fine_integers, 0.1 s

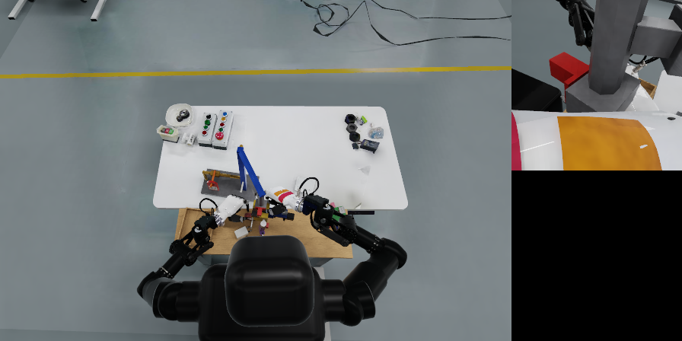R 325 -4 221, -38 82 -43, 88 46 10, 20, tips -70 114 181, -80 165 200, -69 120 144, -87 119 134, -108 124 126. L 350 56 53, -20 -72 -66, 97 -24 -3, 28, tips -1 141 171, 5 193 183, 17 144 132, 32 153 122, 53 161 116. Camera -15 8 1237, 44 1 -90, 1 -100 -1
32519,-385,22092,-10317,-18351,-7816,1978,-7026,11413,18059,-7971,16451,19984,-6910,11983,14448,-8703,11932,13401,-10791,12420,12645,35011,5626,5269,19550,15447,-9119,2798,-76,14098,17064,454,19327,18316,1658,14356,13166,3230,15269,12226,5316,16132,11613

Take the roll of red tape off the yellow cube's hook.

32511,-385,22082,-10316,-18348,-7813,321,-7027,11398,18063,-7967,16400,19976,-6910,11983,14448,-8703,11932,13400,-10791,12420,12645,35518,6903,7517,19621,15443,-8944,3427,-75,14126,17053,459,19276,18313,1658,14356,13166,3230,15269,12226,5316,16132,11613
